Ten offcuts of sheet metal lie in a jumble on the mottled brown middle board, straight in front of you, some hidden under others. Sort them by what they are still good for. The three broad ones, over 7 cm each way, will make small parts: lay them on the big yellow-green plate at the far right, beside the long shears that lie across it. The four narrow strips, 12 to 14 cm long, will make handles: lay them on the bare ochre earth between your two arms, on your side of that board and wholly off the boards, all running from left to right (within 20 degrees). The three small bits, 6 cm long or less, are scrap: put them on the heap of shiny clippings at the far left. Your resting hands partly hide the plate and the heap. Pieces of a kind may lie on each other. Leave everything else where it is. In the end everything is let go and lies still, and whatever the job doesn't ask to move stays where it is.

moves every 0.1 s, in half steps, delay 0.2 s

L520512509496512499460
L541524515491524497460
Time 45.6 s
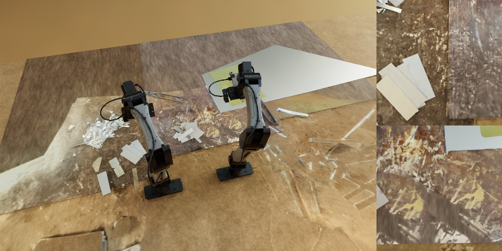C553 R559708451488588547597501522098 L440710422488589545597501524098

L563538524486536498468
L571546527484542499485
L574548528482544499493
L574546528482546501500
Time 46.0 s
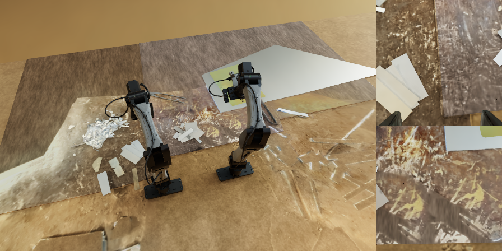C553 R559708451488588547597501522098 L446713424494591541599501513048

L574544528482546501500
L573546526482546503500
L573546526484546503500
L573546526485546505500
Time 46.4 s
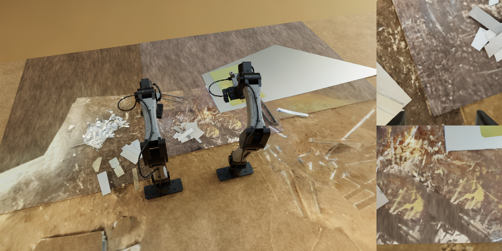C553 R559708451488588547597501522098 L458721429503595532599500488045

L571546527485546507500
L572544529485546509500
L568542531487546508500
L567536536489546510500
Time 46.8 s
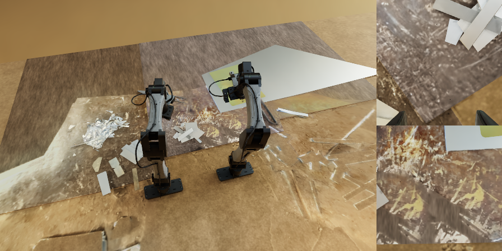C553 R559708451488588547597501522098 L471729433509598519594499465045

L565532538494548511500
L565534538496548511500
L541520528499534508500
L533522527501530508500
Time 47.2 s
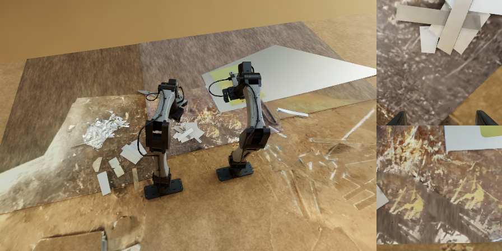C553 R559708451488588547597501522098 L482738437508599507582497443045

L531520527503530508500
L535524529501532508500
L526516522501524506500
L518512521503520506500
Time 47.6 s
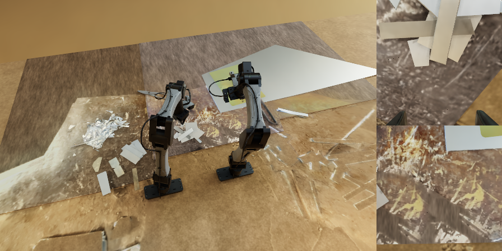C553 R559708451488588547597501522098 L488744439505600501572497431045

L513510520505518503500
L515512520505518503500
L515514516505518503500
L512514514503516504500
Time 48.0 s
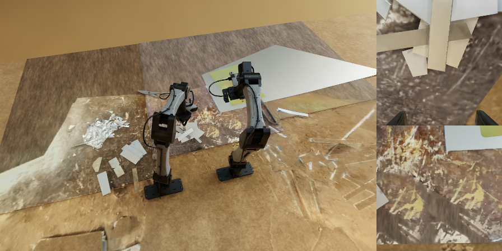C553 R559708451488588547597501522098 L490748440503600499566497425045

L512514510501514504500
L512518508499514504500
L512518508501514504500
L510512509503512504500
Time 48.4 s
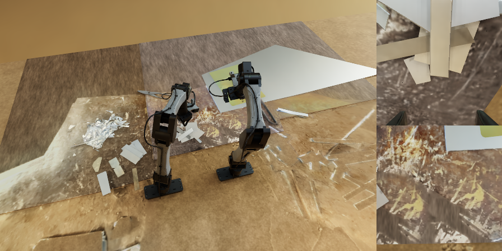C553 R559708451488588547597501522098 L491750442502600499561498421045

L507508505501508504500
L504508501498506502500
L504508501
L504506501
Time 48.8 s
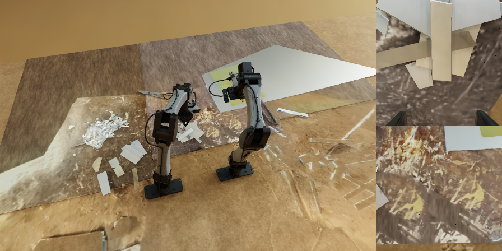C553 R559708451488588547597501522098 L492751442501600499559499419045

L504506501
L504504501
L502502502
hold
